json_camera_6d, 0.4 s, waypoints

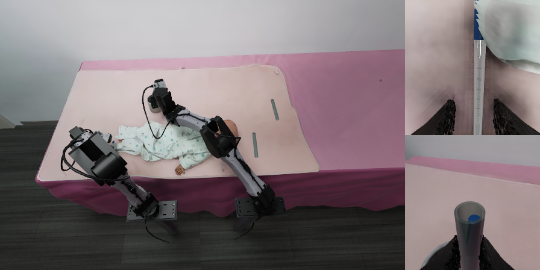R -234 -215 1072, -45 -58 67, 89 -32 32, 18. L -446 107 1011, -1 31 95, 100 -5 3, 33. Camera 941, 0 -51 -86
{"right": {"position": [-0.234, -0.215, 1.072], "rotation": [-0.029, -0.747, -0.665, 0.891, -0.320, 0.321], "gripper": 0.018}, "left": {"position": [-0.446, 0.107, 1.011], "rotation": [-0.061, -0.949, 0.309, 0.998, -0.054, 0.030], "gripper": 0.033}}

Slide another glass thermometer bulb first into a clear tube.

{"right": {"position": [-0.235, -0.212, 1.068], "rotation": [-0.034, -0.743, -0.668, 0.900, -0.314, 0.303], "gripper": 0.042}, "left": {"position": [-0.445, 0.107, 1.011], "rotation": [-0.053, -0.950, 0.309, 0.999, -0.049, 0.022], "gripper": 0.015}}
